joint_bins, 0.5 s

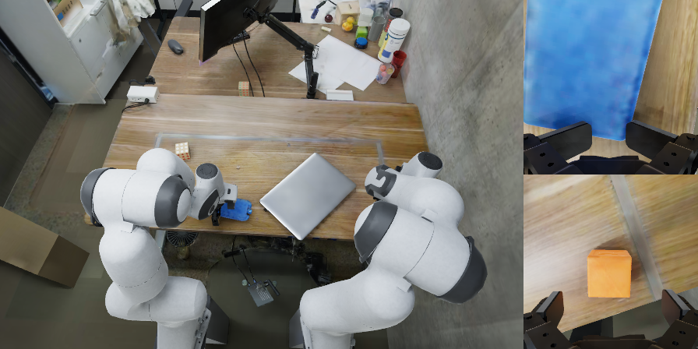R joints 6 -2 -37 -147 -3 146 -54, 380 -481 130, 0 0 -100, -35 -94 0, 85. L joints 1 13 -9 -156 12 168 24, 387 173 12, 0 1 -100, -100 -1 0, 34. Camera -118 -31 1207, 50 3 -87, 5 -100 0

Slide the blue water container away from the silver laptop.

128 128 128 128 128 128 128 255 127 126 129 127 128 129 128 102
